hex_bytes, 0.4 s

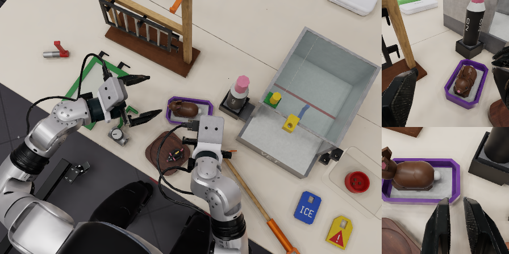R 40 800 190, 6 64 77, 100 2 -10, 16. L -87 731 248, 90 24 35, 36 0 -93, 76. Camera 849, 0 97 24, 100 0 0

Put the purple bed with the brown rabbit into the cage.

80280A81F7EB7EE815D23800800800800800800116
